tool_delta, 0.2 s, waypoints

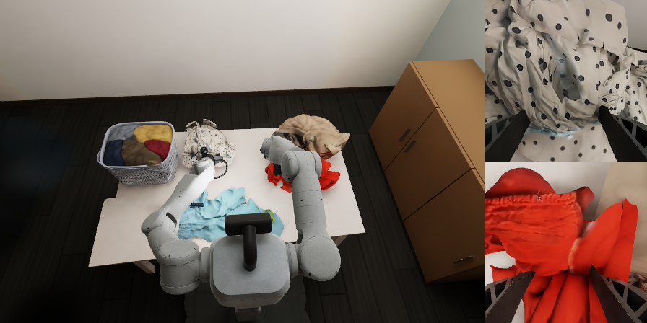R 206 1240 761, 28 94 17, 40 -28 88, 62. L -176 1232 834, 0 67 74, 97 -17 15, 70. Camera 1309, 0 84 54, 100 0 0

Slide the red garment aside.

R479500509503496505499 L505500506500501499499
